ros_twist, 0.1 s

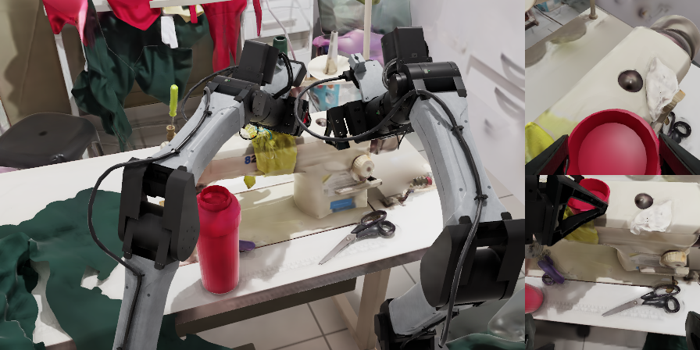R 271 -241 323, 68 12 -73, 11 -99 -5, 98. L 423 -190 266, 46 -66 -59, -77 -63 11, 59. Camera -459 171 888, 74 -25 -63, -32 -95 0

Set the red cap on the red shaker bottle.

right_twist: {linear: {x: -0.011, y: 0.090, z: 0.028}, angular: {x: 0.25, y: -0.57, z: 0.25}}
right_gripper: {position: 0.098}
left_twist: {linear: {x: -0.075, y: 0.089, z: 0.042}, angular: {x: -0.50, y: 0.43, z: 0.08}}
left_gripper: {position: 0.018}
